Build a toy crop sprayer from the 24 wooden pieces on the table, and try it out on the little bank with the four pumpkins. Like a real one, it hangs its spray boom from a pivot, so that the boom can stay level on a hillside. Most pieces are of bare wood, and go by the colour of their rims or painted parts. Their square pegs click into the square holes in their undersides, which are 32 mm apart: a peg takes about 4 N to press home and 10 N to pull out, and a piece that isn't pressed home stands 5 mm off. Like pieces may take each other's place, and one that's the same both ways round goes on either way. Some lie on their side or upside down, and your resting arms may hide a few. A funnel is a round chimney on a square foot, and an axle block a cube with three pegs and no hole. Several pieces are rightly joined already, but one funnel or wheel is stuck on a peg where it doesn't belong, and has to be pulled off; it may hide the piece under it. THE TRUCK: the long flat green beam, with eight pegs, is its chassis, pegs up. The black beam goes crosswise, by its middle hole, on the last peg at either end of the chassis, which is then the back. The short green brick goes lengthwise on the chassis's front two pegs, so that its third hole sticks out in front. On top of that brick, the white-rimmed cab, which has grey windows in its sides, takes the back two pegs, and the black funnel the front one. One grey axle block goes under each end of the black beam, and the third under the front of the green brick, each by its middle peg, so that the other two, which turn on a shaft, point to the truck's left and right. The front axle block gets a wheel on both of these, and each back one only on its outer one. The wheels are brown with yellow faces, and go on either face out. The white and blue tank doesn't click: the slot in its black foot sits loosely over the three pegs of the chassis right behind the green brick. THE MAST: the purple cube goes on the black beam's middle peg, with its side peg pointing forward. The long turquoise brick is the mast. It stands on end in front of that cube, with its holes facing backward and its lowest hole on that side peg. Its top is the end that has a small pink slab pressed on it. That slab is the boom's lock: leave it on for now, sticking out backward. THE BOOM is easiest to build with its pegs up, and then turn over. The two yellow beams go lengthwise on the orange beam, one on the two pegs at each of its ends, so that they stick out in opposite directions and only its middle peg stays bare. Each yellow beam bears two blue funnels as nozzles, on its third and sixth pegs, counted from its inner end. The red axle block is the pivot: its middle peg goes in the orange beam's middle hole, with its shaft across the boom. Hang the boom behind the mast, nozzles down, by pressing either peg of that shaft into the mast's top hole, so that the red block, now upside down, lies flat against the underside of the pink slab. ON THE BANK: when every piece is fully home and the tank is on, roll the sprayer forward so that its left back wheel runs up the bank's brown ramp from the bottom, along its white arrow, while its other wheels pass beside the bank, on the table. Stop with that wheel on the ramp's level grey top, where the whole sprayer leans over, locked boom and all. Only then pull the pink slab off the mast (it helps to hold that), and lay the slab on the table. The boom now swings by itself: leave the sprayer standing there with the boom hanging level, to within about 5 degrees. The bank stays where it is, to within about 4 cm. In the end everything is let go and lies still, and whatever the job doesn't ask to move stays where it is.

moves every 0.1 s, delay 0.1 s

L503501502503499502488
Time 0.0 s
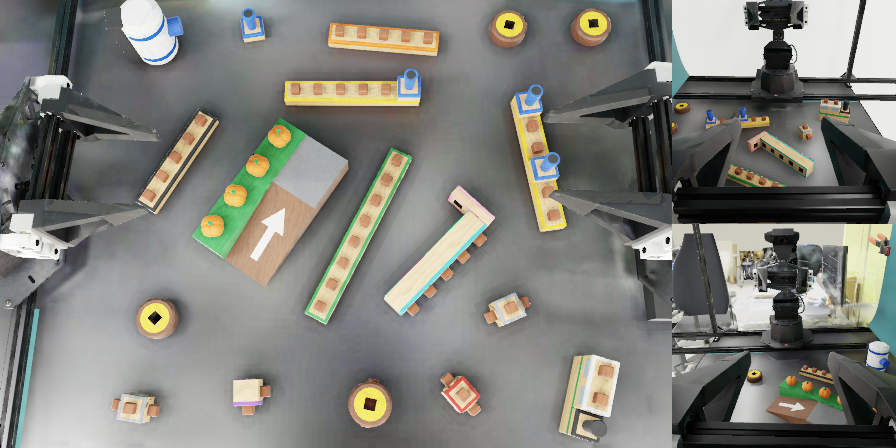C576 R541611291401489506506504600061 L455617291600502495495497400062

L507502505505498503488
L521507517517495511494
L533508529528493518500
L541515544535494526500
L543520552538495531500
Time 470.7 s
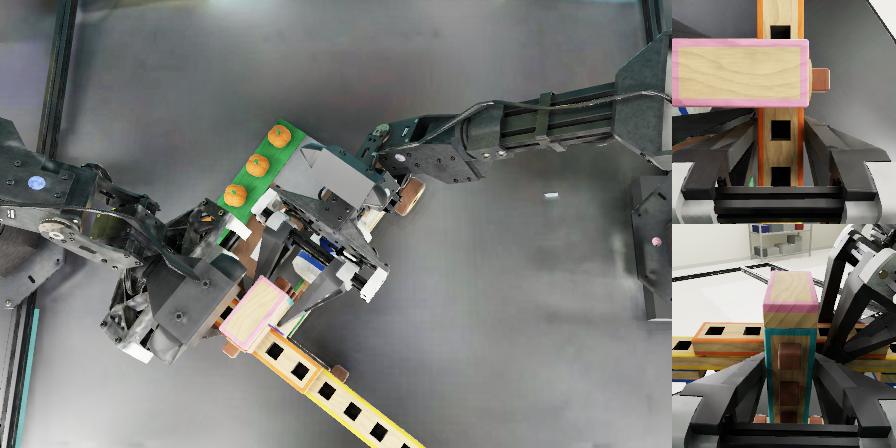C576 R477649265439500421421500561031 L466652264539587469439499420031

R502500485500497500490 L506499511500496499490
R501500500500500500490 L500499500500500500490
R503500504
R507500506 L501500502
R509501509 L501499503
R510500512 L501500502
R509500508
R507500506 L499500499
R506500505 L498500497
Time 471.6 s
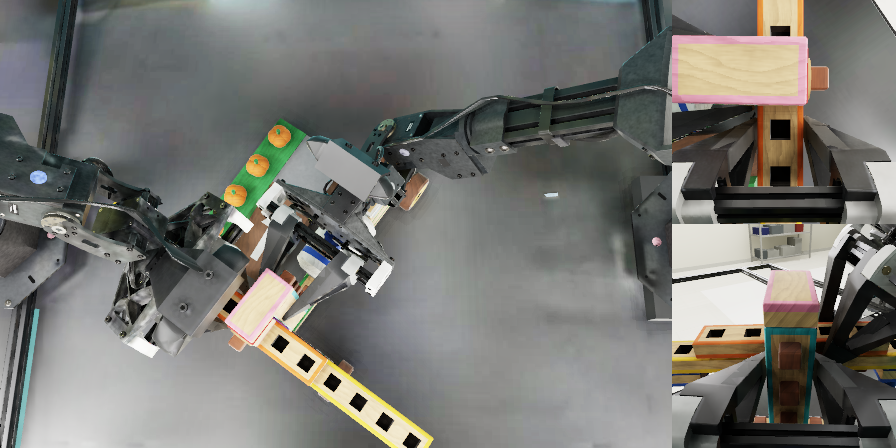C576 R479649266439499421421501561031 L467651266540586470441499419031

R506499504 L498500498
R506500504 L498500498
R505500504 L498500497
R506500504 L498500497
R506501504 L498501497
R504499504 L498501497
R504499503 L498501497
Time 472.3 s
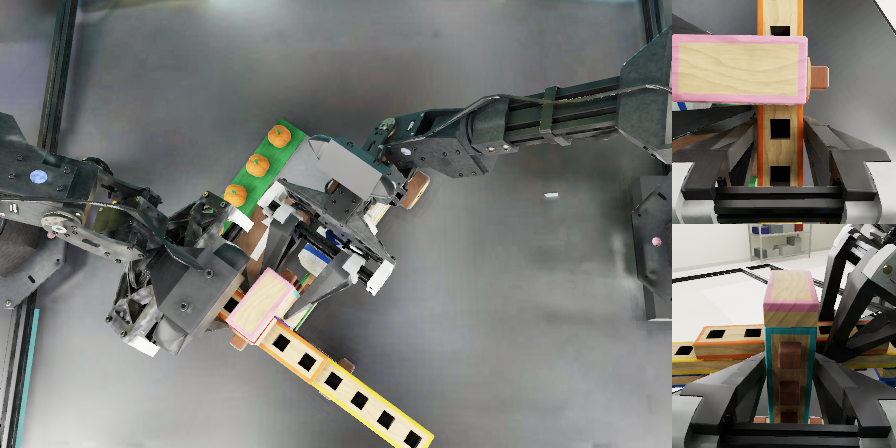C576 R479649267439500421421501561031 L468651266541586470441499419031

R504499504 L498500497
R504499503 L498500497
R504499503 L498500496
R504500503 L498501497
R504499504 L498500496
R504499503 L498501497
R504499504 L498500497
R504499504 L498501497
R502500502 L499500498500501500490
R500500500 L501500500500500500490
L500500500500500500514
L499500500500500500507
L500500500500500500505
L500502500
L500503500
L500504500
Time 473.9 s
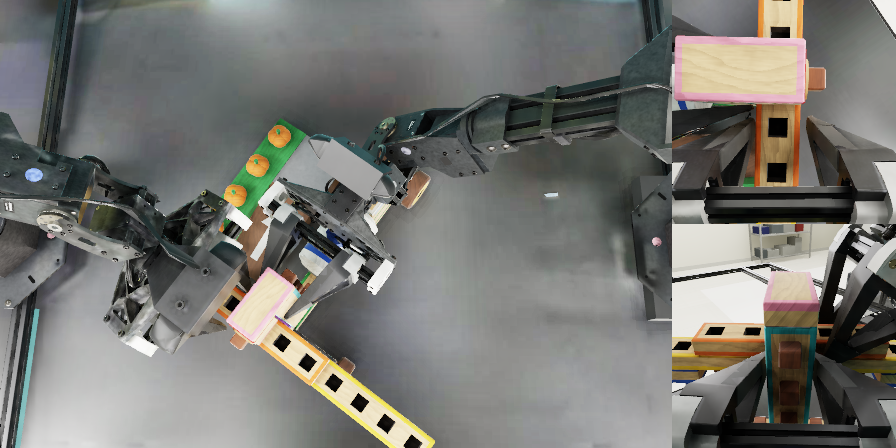C576 R479649267439500421421500561031 L468650266541586470442500419038

L500503500
L499501501
L498498502
L494491505
L491481507
L490469510
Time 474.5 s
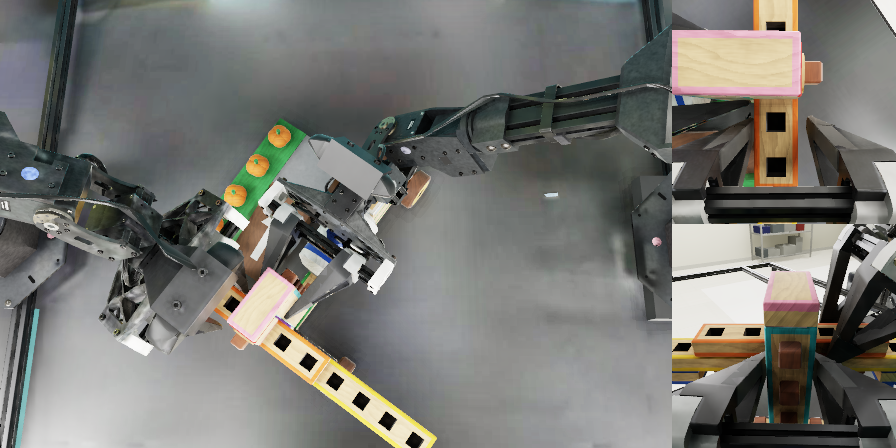C576 R479649267439500421421500561031 L466649267540586470441499419038

L488464510
L491470508500499500512
L495479508500499500512
L498489505500499500507
L500494504
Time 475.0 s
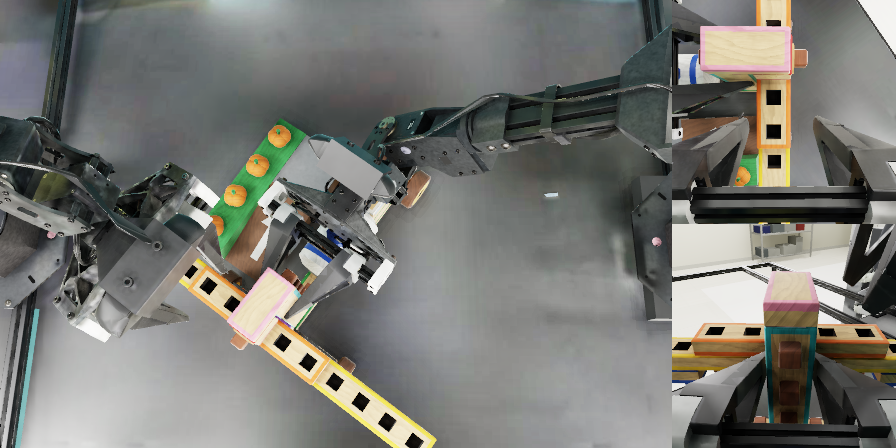C576 R479649267439500421421500561031 L462638269540586469440499420049

L502497503
L502498504
L502498503
L502498503
L501499503
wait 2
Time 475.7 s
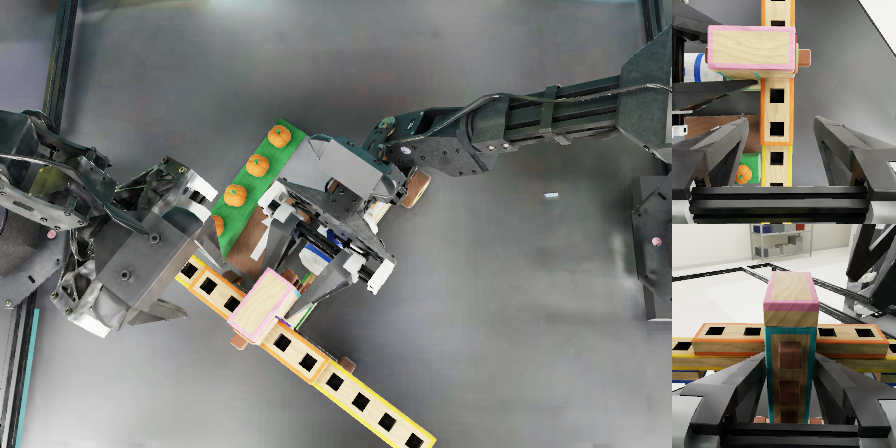C576 R479649267439500421421500561031 L462637270541586470441499419050

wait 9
R502501502 L502498500
R503501503 L504496501500498501500
R508501510 L508495503501496503500
R513502518 L511496505502494505500
R517501520 L516495507504491507500
R518501520501500501490 L519493508504489507500
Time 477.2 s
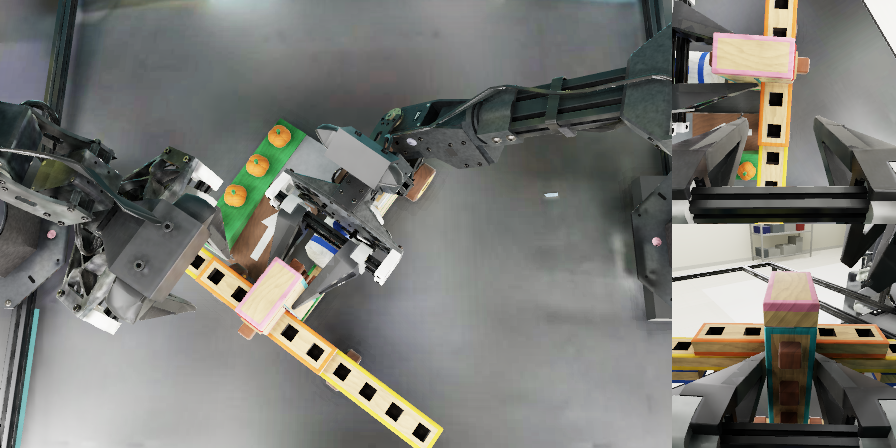C576 R482649270439500421421501561031 L465634271540588474447499415050

R520500519502500503490 L522492510505487507500
R520498518502500504490 L524492511506485507500
R521498520502500504490 L528492512508483507500
R521498520502500504490 L530491513508481506500
R521497520501500504490 L532491515509479505500
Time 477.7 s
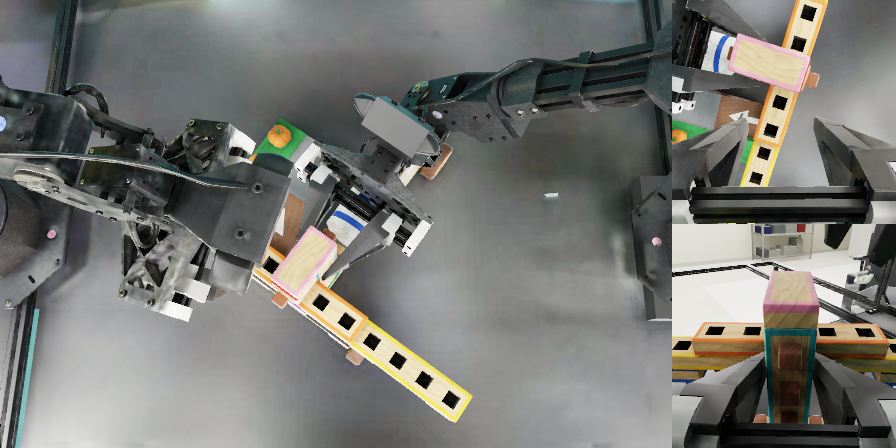C576 R490649277440499420420496560031 L476629277536593490471501404050

R521498521501501504490 L534492517509477503500
R521498521502501505490 L534493518510475501500
R521497520502501505490 L535495518511475500500
R521498521502501505490 L534496518511474497500
R520498523502501505490 L533498518511474496500
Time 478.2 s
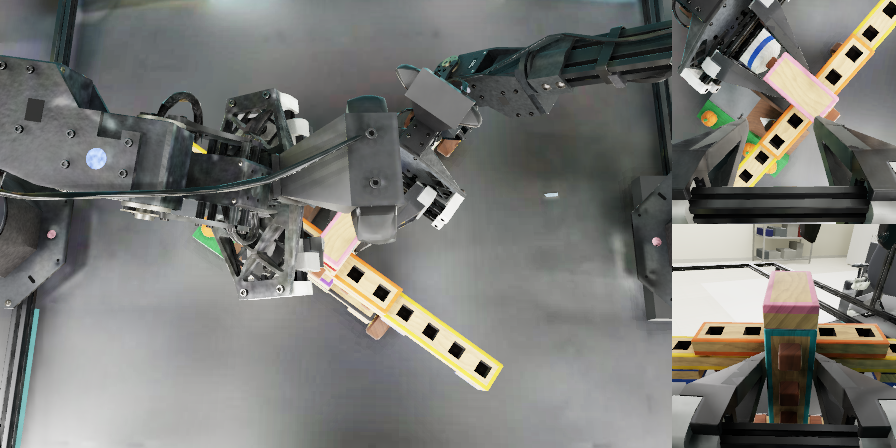C576 R498647284440498420420490560031 L492625285533593517511514402050

R520498523501502504490 L532500517511474493500
R520498523501502504490 L530500516510474492500
R520498523501502504490 L527500515510476490500
R519498524502502504490 L524501513510477490500
R518499525501502503490 L521501511509480489500
